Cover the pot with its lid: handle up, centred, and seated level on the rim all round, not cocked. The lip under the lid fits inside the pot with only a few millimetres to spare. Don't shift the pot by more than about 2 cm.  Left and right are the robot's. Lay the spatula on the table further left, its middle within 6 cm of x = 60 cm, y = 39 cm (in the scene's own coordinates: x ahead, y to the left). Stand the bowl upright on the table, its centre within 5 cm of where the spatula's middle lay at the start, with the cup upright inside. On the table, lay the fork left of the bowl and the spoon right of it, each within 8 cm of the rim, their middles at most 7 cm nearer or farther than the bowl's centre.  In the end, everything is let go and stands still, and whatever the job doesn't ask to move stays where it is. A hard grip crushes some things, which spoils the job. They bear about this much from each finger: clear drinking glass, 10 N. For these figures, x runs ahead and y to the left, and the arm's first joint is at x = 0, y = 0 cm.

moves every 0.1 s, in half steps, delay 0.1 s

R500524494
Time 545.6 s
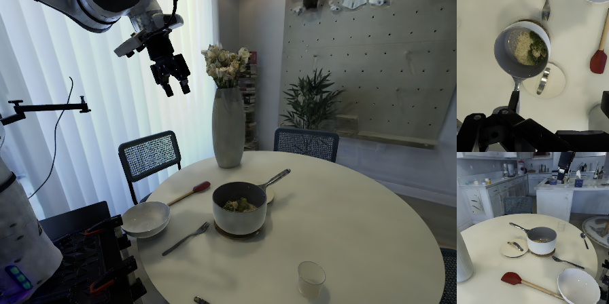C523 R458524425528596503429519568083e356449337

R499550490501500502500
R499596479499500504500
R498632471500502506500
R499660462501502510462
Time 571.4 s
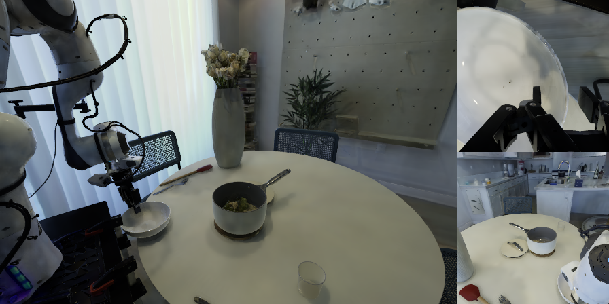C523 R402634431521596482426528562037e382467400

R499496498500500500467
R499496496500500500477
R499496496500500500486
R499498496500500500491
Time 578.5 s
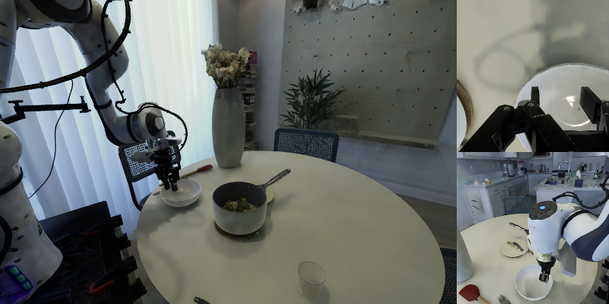C523 R438621440516597481429524566045e398464391

R571492346515562505500
R573490347516566503500
R576490348516566503500
R580492349517566500500
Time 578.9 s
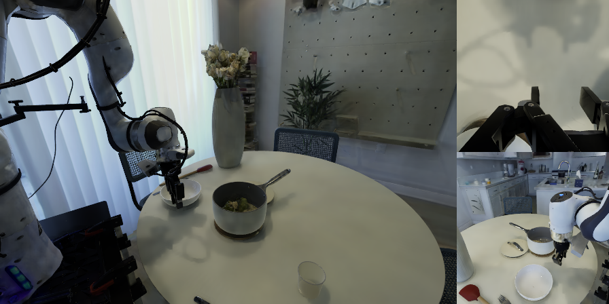C523 R449621414506598482453519586045e403460381

R582492348516566498500
R586492347516564498500
R588492348516564497500
R590492347515562495500
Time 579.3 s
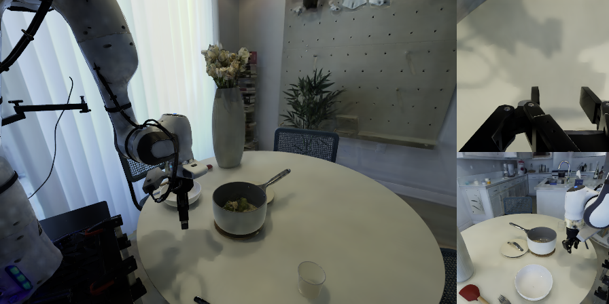C523 R459620393500599486482514597045e408459372

R592494347514560493500
R594498346513554493500
R595502348511550494500
R599516355510548492500
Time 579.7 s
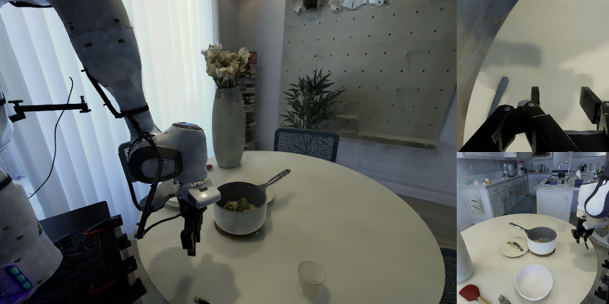C523 R472620364496600493516507598045e415459359

R603532360510548492500
R591560385508544493500
R580584408506542494500
R562596446504532494500
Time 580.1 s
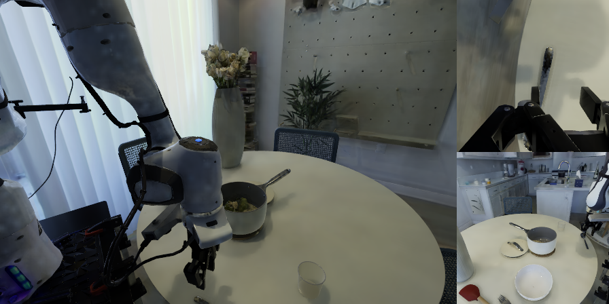C523 R481622344498600499540502592045e422463351

R549602476502522495500
R538592495501512496500
R534578501501506496500
R534562499501504496500
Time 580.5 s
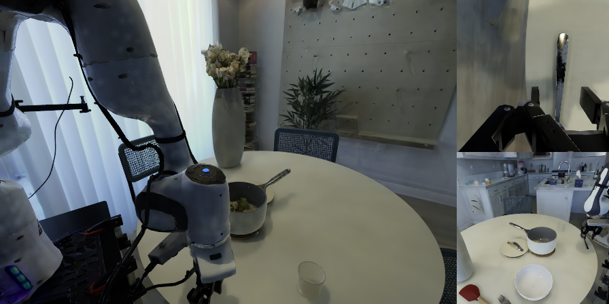C523 R483634341497600500547501588045e431470348

R533548497500504494500
R532538493498502494500
R530534494498502494500
R528526494
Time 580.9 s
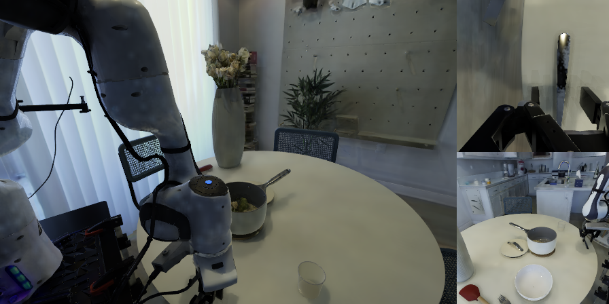C523 R484638341497600500548501588045e435474347

R528522496
R527518497
R527516497
R524516496
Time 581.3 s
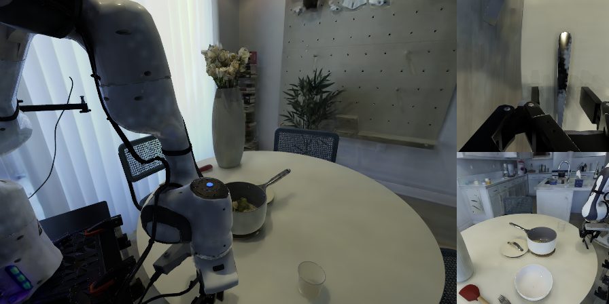C523 R484639341497600500548501588045e436475347

R524516496
R520516497
R514512497
R508508499
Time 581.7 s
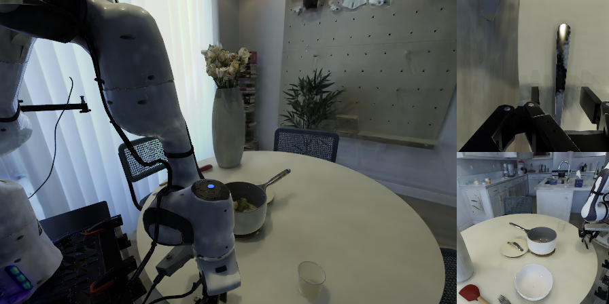C523 R487641341499600500548501588045e437477348

R504502501
hold
R498496501
R498496501
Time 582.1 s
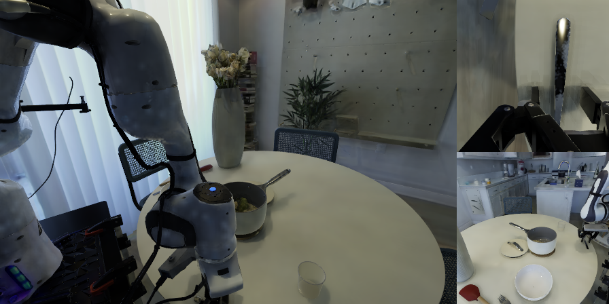C523 R488642341500600500548501588045e438478348

R496496501
R496496501
R496496501
R496496499
R497496499
R497496499
R496496499
R496496501
R496496501
R496496501500500500460
R496496499500500500460
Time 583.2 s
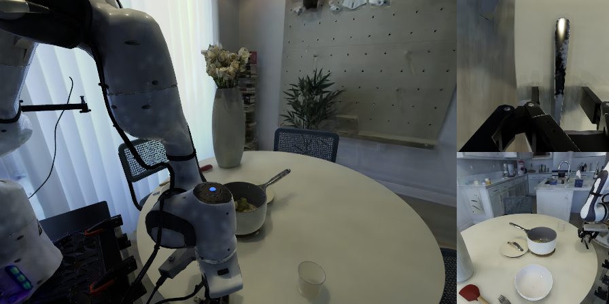C523 R488642341500600500549500587043e438478347

R497496499500500500460
R498496501500500500468
R500498500500500500477
R500500500500500500486
